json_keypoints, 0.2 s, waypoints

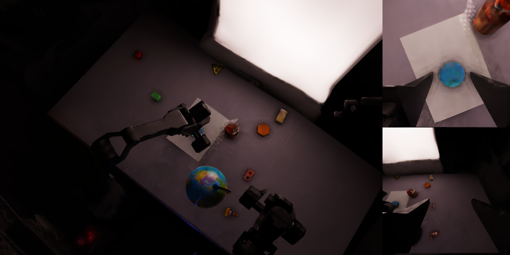R 346 -246 284, 77 0 -64, 1 -100 1, 86. L 412 122 23, 30 -10 -95, -31 -95 0, 75. Camera 118 -104 1297, 22 18 -96, 65 -76 0
{"right": {"points": [254.1, -246.8, 360.9, 345.3, -193.5, 283.1, 346.7, -299.5, 284.3]}, "left": {"points": [376.0, 134.0, 136.9, 398.0, 77.4, 23.1, 427.0, 167.5, 23.3]}}

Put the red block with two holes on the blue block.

{"right": {"points": [254.1, -246.9, 360.9, 345.4, -193.7, 283.2, 346.7, -299.7, 284.5]}, "left": {"points": [376.0, 134.0, 152.2, 398.0, 77.3, 38.4, 427.2, 167.6, 38.5]}}
